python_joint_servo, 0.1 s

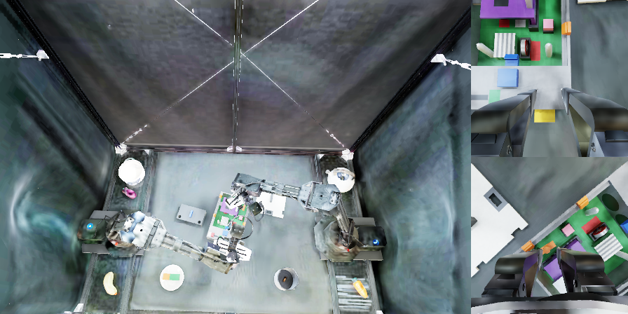R joints -21 28 -8 8 79 -148, 122 -46 67, -18 -12 -98, -59 80 1, 18. L joints -17 30 -6 34 71 -106, -32 -10 70, 53 -14 -84, -25 -97 0, 25. Camera -227 6 1251, 45 -1 -89, 2 -100 2
right.servo_j([-0.364, 0.490, -0.144, 0.141, 1.386, -2.590])
right.gripper.move(0.018)
left.servo_j([-0.296, 0.519, -0.101, 0.598, 1.244, -1.851])
left.gripper.move(0.025)

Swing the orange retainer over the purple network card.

right.servo_j([-0.350, 0.469, -0.122, 0.102, 1.365, -2.662])
left.servo_j([-0.289, 0.527, -0.102, 0.589, 1.233, -1.853])
